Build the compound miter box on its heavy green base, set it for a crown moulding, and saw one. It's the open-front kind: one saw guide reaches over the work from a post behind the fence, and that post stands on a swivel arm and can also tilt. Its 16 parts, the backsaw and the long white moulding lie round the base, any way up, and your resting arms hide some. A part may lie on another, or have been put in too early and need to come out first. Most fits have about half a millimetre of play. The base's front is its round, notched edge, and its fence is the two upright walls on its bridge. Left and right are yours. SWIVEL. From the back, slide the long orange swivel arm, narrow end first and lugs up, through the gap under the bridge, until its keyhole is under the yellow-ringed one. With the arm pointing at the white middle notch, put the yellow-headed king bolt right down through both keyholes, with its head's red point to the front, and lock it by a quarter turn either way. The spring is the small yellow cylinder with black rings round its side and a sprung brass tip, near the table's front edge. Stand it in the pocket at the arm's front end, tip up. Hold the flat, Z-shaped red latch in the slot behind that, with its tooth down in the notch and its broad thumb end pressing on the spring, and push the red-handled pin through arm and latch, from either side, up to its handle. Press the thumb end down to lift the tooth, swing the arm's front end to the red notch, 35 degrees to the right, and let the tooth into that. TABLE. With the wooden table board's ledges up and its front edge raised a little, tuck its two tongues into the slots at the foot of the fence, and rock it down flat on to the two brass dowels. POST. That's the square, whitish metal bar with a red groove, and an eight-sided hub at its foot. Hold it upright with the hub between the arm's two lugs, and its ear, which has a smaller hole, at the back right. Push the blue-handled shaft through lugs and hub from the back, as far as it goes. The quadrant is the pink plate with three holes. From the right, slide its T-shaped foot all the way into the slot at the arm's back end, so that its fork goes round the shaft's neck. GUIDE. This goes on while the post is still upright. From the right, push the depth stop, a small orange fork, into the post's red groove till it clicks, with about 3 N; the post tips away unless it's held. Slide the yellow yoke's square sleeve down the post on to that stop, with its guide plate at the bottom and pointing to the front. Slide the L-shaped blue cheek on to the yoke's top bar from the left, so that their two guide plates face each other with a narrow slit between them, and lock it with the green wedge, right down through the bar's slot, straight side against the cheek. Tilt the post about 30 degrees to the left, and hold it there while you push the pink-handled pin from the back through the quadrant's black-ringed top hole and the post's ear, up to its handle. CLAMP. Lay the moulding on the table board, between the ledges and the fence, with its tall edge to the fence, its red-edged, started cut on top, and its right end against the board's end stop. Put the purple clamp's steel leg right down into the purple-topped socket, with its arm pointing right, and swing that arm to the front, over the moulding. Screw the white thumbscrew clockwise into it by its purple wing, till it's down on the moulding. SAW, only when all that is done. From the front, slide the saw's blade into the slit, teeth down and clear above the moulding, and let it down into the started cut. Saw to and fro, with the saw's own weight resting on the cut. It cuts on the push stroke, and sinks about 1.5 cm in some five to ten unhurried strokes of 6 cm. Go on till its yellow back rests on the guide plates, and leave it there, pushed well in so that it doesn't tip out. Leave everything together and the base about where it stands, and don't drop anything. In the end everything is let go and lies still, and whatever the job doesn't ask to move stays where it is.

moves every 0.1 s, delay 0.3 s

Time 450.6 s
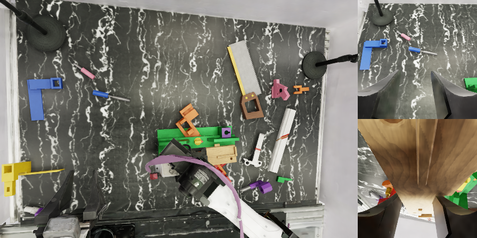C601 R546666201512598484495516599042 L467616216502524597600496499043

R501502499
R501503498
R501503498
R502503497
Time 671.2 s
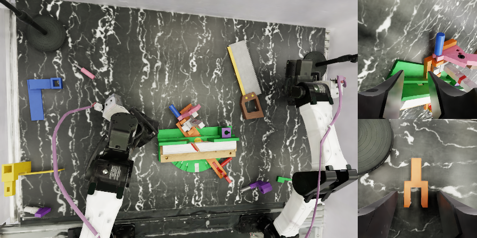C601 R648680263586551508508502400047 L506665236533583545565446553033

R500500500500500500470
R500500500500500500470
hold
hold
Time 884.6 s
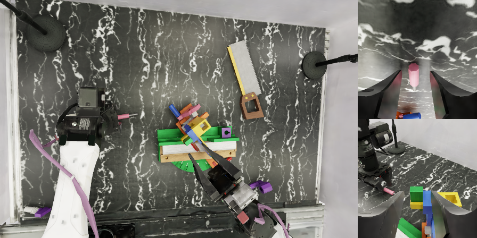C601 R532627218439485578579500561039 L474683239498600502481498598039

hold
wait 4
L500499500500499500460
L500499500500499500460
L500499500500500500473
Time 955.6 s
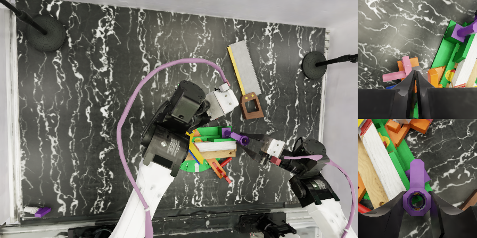C601 R578661219421544544549500587032 L545648244573565520543479412000

R497500497499523503500
R496499497499523502500
R496499498499523502500
R496499498499523503500
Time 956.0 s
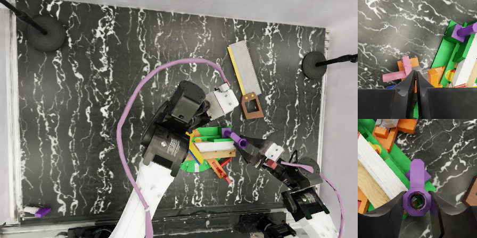C601 R576661217434543561568500573032 L545648244573565520543479412000

R496500498499523503500
R496500498499523503500
R496500498499523503500
R496500499499523503500
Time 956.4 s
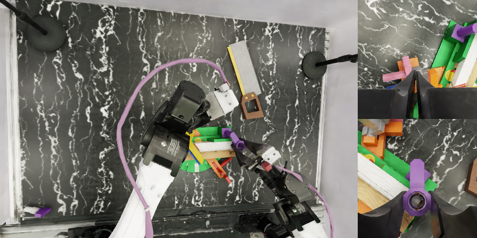C601 R575661216450543575583499555032 L545648244573565520543479412000

R496500499500522503500
R495500499500522503500
R495500499499522502500
R495499500499523502500
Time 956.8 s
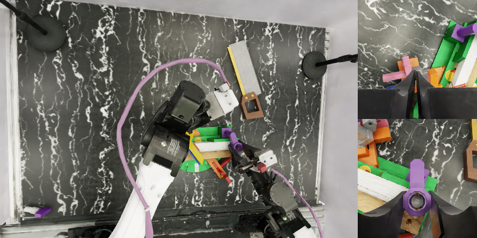C601 R573661215469543585594500534032 L545648244573565520543479412000

R496500500498521501500
R496500500498519501500
R497500501498512501500
R499500501498507501500
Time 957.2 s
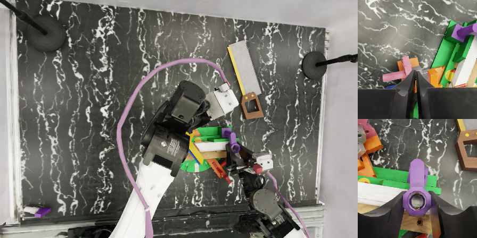C601 R571661215488541590599500513032 L545648244573565520543479412000

R500500501498503501500
hold
hold
hold
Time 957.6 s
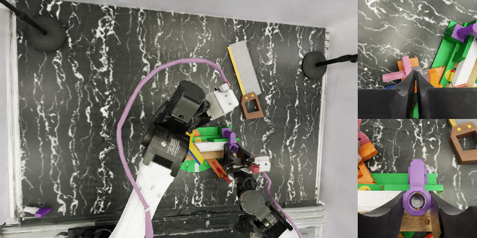C601 R570661214497541591600501503032 L545648244573565520543479412000

hold
hold
hold
hold
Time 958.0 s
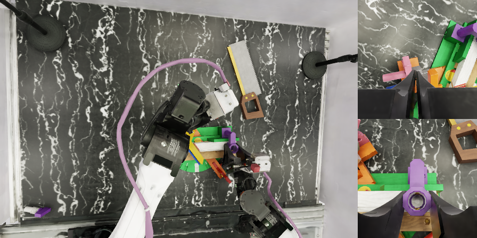C601 R570661214498542591600501502032 L545648244573565520543479412000

hold
hold
R499500500500499500490
R500499500501500500490
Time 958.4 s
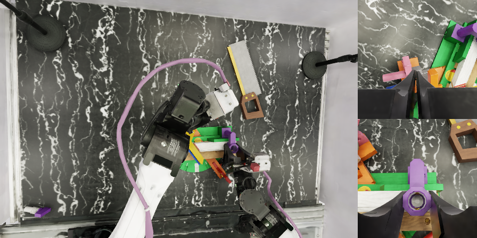C601 R570661214498542591600501502032 L545648244573565520543479412000

R500499500501500500519
R500499500501500500519
R500499500501500500517
R500496503503501502500
R500495504504501502500
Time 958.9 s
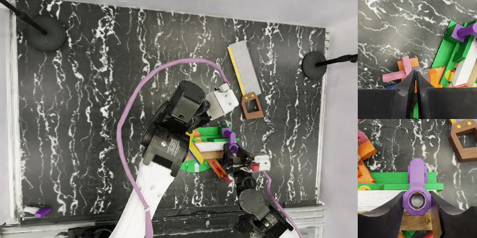C601 R570662214497544590600500503048 L545648244573565520543479412000

R500495504503501502500
R500495503503501502500
R501493496503501501500
R502491491
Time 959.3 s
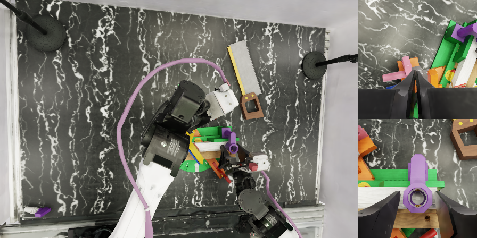C601 R570662214497544590600500503050 L545648244573565520543479412000

R503490487
R503488491
R506490491501503500500
R508495491499503499500
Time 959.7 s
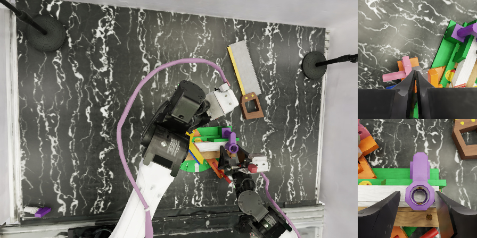C601 R569662212495543590600501505050 L545648244573565520543479412000

R508496488499503499500
R508495488499503499500
R508495488499503499500
R508496489499503498500
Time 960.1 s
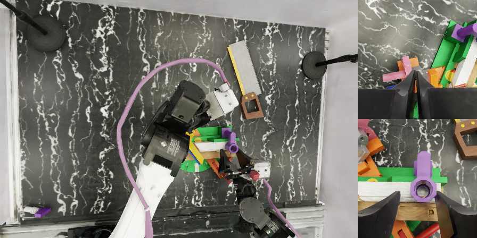C601 R568659210495542591600502505050 L545648244573565520543479412000

R509498492499503498500
R508499494500503498500
R508499496500503498500
R508500497500503499500
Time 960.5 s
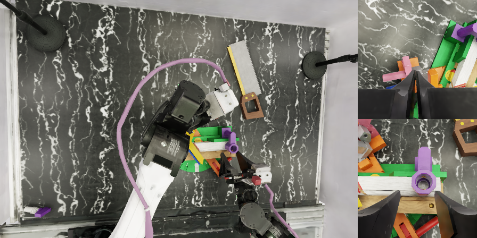C601 R568658208494542591600502505050 L545648244573565520543479412000

R507499497500503499500
R507499498500503499500
R506498498
R504499499
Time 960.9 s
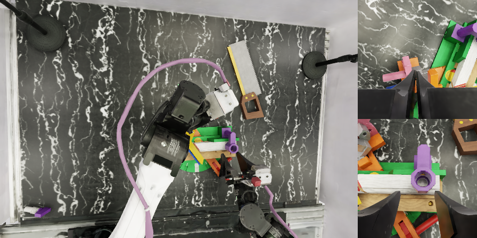C601 R569658207495542591600502505050 L545648244573565520543479412000

R502500499
hold
hold
hold
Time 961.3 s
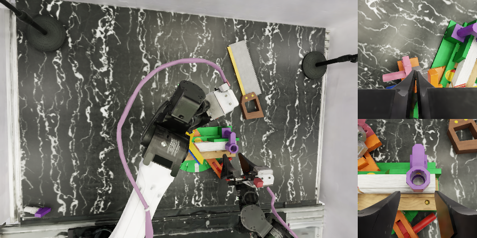C601 R570657207498541591600501502050 L545648244573565520543479412000

hold
L490498500499495502500
L479497500497491503500
L467495499496485504536
L457488498496481505536
L450479497497478505530
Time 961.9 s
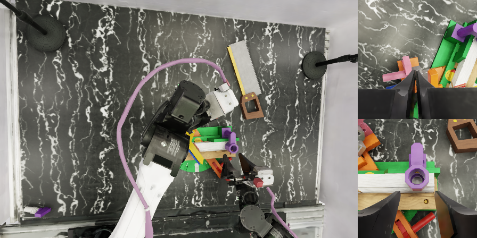C601 R570658206498542591600501502050 L544649243572566520544478413000

L449471497499477505500
L449473493498476505500
L448479489496475505500
L458486489496480504500
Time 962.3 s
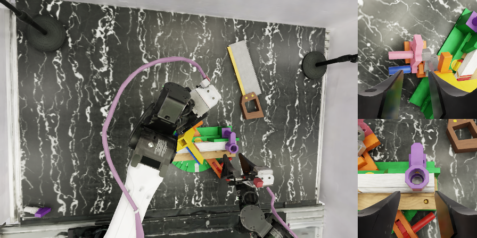C601 R570658206498542591600501502050 L532650244564571528560476424035

L457489488496479504500
L456489486496478505500
L462489487496481504500
L459486486497479504500
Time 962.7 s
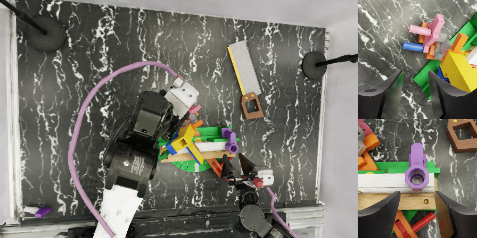C601 R570658206498542591600501502050 L519647243555575537575476438035

L457486485498478504500
L462491483497481504500
L459490482498480504500
L458490481498478504500
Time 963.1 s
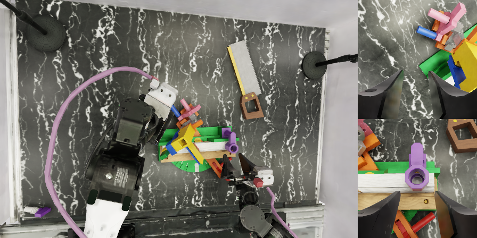C601 R570658206498542591600501502050 L508646240544579543586477454035

L463493482498481504500
L460492480498479504500
L459493479498478505500
L465495479498481504500
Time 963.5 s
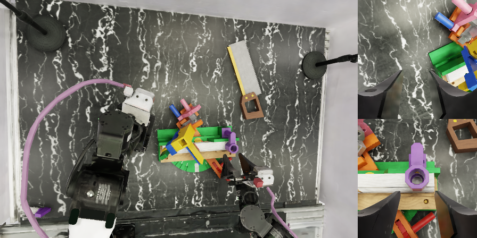C601 R570658206498542591600501502050 L496646236533582547593478472035

L462496477498479504500
L461496475499478504500
L466497478499481504500
L463497476499479505500
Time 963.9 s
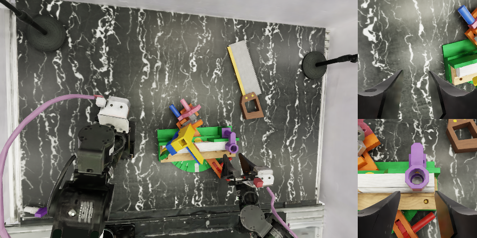C601 R570658206498542591600501502050 L486646232523583551597481488035

L462497475499477505500
L467499476498480504500
L464500472499478505500
L463500471499477505500
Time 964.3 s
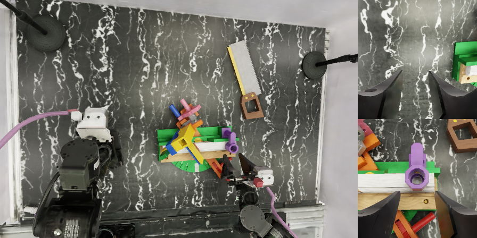C601 R570658206498542591600501502050 L477646226511584552598483506035

L468502473499480505500
L466501472500478505500
L465502470500477506500
L470503473499481505500
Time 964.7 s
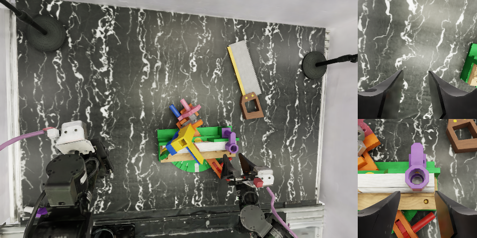C601 R570658206498542591600501502050 L467648219499586552596486526035

L467503471500479506500
L467504469500477506500
L471506471499480505500
L470505469500478506500
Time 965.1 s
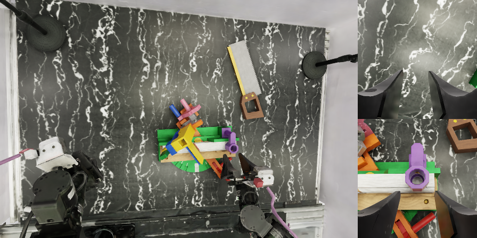C601 R570658206498542591600501502050 L458649213487585551590489542035

L469505467500477507500
L473507470500480506500
L471507467500478507500
L470508466500477507500
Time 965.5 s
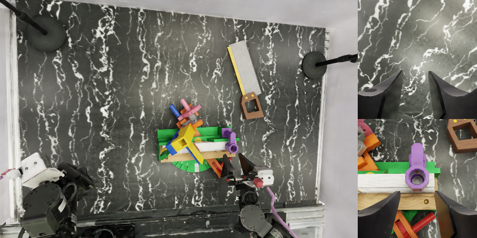C601 R570658206498542591600501502050 L450651205476585547581491558035

L474508470500480506500
L473509467500478507500
L473509465501477508500
L477508469500480507500
